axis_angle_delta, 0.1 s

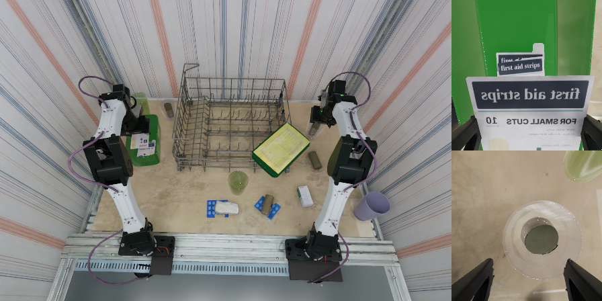R 524 -382 135, 44 -3 -90, -12 -99 -3, 55. L 428 391 138, 17 -3 -99, 12 -99 5, 74. Camera -165 10 952, 54 1 -84, 2 -100 0

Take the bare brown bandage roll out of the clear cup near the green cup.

right position: -0.1 -0.7 -1.6; rotation: -0.19 0.88 -0.43 4.4; gripper: 5.4
left position: -1.2 0.7 -0.9; rotation: 0.25 0.88 0.40 6.1; gripper: 7.0
